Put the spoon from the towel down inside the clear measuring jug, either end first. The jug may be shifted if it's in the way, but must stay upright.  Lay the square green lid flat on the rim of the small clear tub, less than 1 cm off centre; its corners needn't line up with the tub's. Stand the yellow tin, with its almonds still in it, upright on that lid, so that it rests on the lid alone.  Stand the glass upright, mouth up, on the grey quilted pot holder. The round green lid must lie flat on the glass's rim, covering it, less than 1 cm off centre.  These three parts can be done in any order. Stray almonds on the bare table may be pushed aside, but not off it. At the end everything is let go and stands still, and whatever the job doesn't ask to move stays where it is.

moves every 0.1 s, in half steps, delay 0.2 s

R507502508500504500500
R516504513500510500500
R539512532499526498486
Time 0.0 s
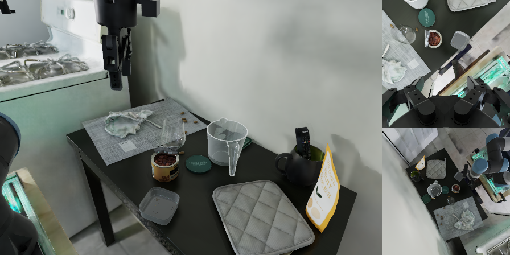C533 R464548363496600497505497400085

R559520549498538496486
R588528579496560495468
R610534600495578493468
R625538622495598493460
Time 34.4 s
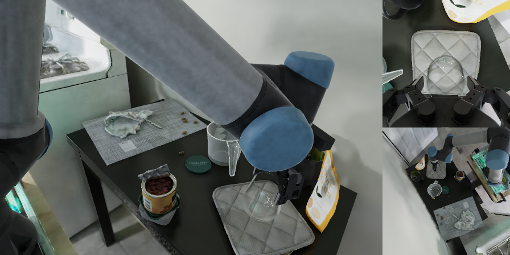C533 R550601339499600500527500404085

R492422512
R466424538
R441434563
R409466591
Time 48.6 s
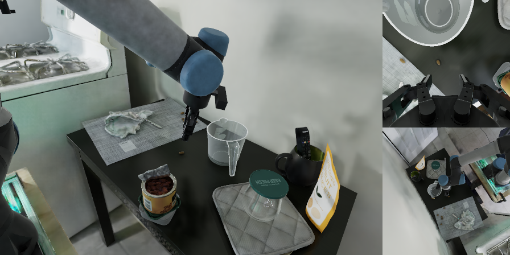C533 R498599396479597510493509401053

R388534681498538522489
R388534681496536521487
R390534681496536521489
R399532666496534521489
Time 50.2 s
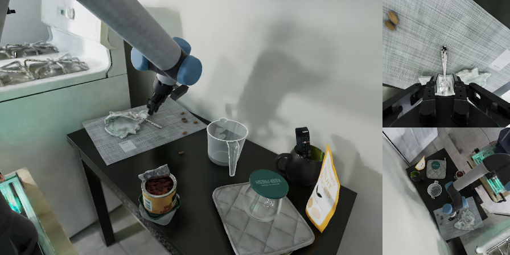C533 R466609447463591518456500410028

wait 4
R501508497
R503518497
R507544495
R510566494
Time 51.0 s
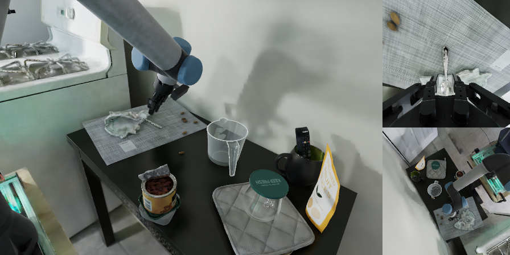C533 R466609447463591518456500410028

R510574492
R508576493
R504564494
R502552495
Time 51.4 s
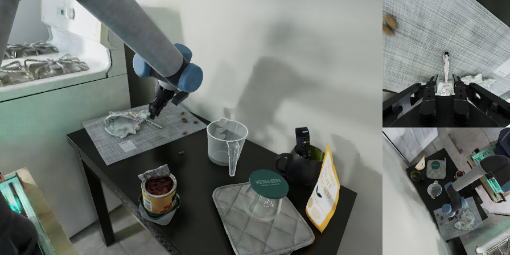C533 R467615447463591518456501410028

R500536494
R500522494
R500514494
R500508494
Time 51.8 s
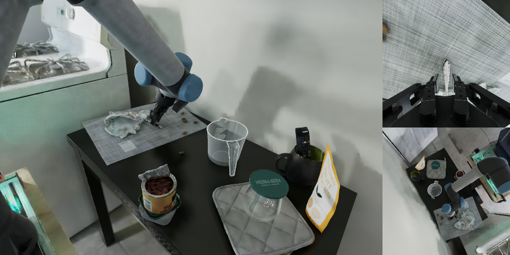C533 R468622447463591518456501410028

R500506496
R500504496
R500504496
R500502496
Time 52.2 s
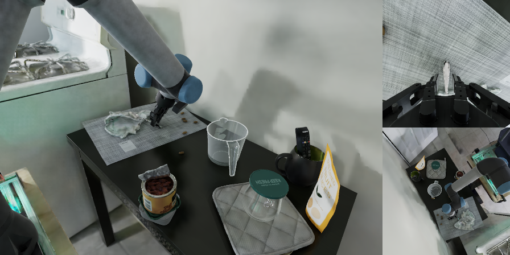C533 R468623447463591518456501410028

hold
hold
hold
hold
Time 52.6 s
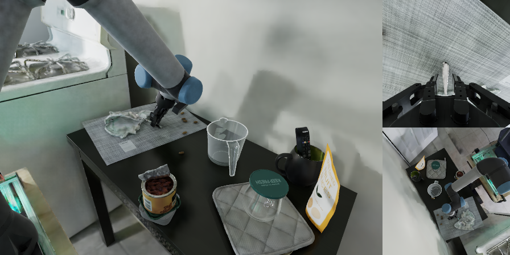C533 R468623447463591518456500410028

hold
R499498503500498500472
R499498503500498500472
R501498502500498500472
hold
R501498502500500500484
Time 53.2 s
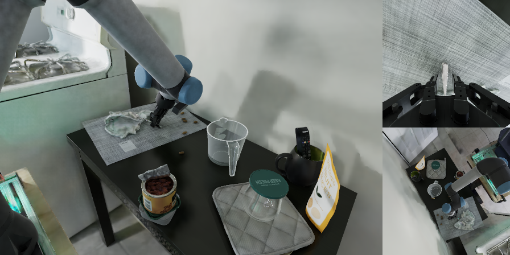C533 R468623446463591518457500410022

R501500502500500500488
R499500503500500500488
R498500501500500500488
R498488501
R500476500
R507440495499500498490
R514406492498500496490
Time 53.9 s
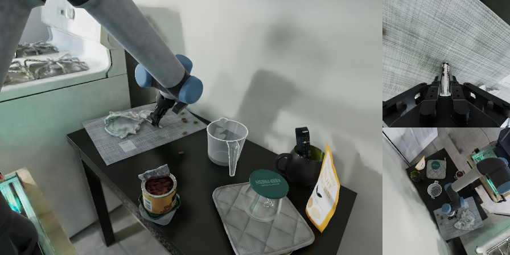C533 R468623447463591517457500410012

R546380470492500481490
R578364449486500467490
R608356426479500454490
R629354413476500445490
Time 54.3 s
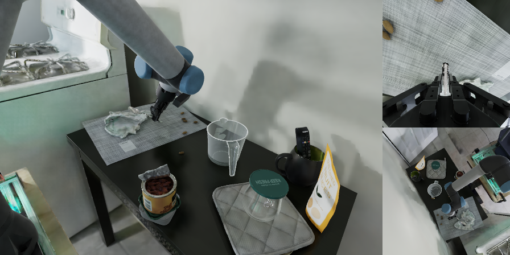C533 R469614445465592516457499410012

R640352404474502441490
R645352400473502440490
R647350399473502438490
R648350397473500438490
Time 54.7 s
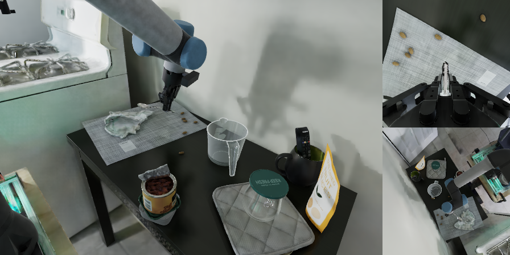C533 R483598436484599507457499410012

R650352396473500438490
R651354393471500439490
R657364391470500437490
R661374387470502437490
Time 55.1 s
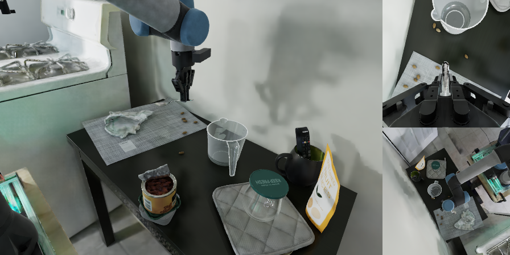C533 R501582424510599495457500410012

R668394382471502434490
R673410378471502434490
R662434384473500440490
R649452390476500445490
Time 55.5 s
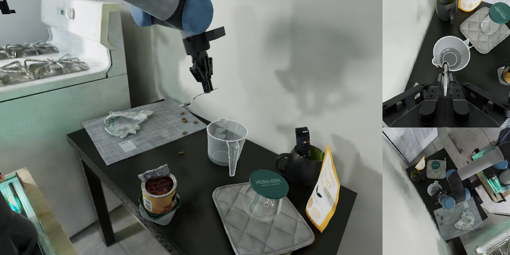C533 R520568412535592483457499409012

R617472411481502458490
R590486429485502469490
R558494453490502480490
R535500469494502490490
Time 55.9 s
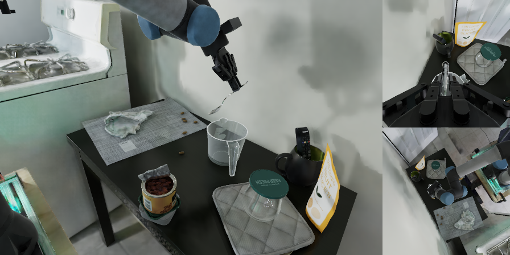C533 R538561399555579475458500409012

R518502482496500495490
R508504488
R503504492
R501504493
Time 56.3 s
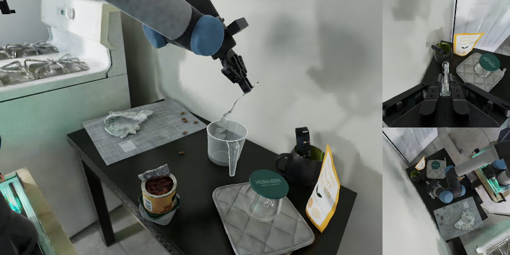C533 R543560395560575472457500410012

R500504494
R500504496
hold
hold
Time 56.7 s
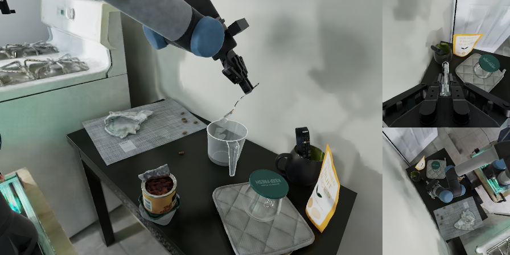C533 R544560395560575472457500410012

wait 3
R499510503
R497522503
R495556504
R495588504
R495626504
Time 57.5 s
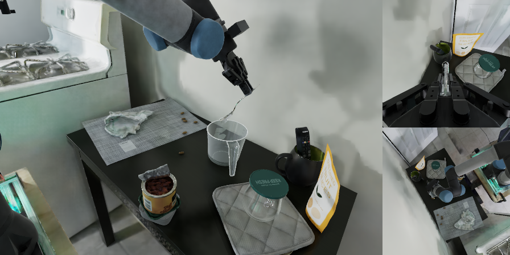C533 R544562394560575471457500410012

R495656504
R494656502
R496646502
R496616502
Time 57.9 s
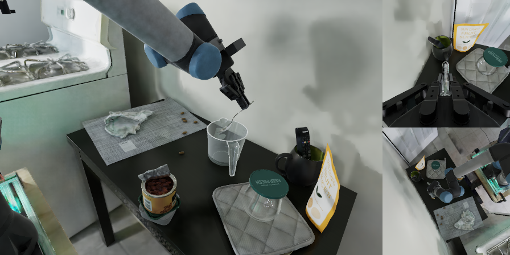C533 R544575394560575471457500410012

R496586502
R496562502
R497546503
R497530503
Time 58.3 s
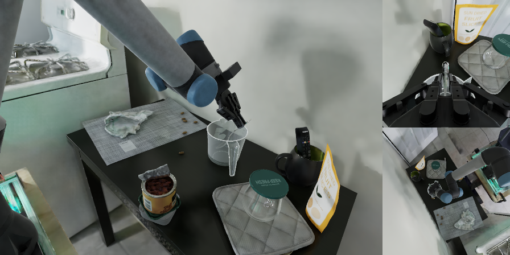C533 R543590394560575471457500410012

R499518503
R499510503
R499504503
hold
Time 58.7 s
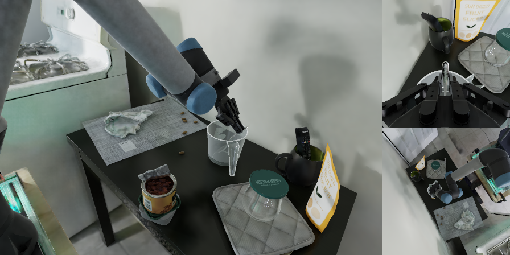C533 R543594394560575471457500410012

hold
hold
R498500501500500500515
R498500501500500500515
R498500501500500500515
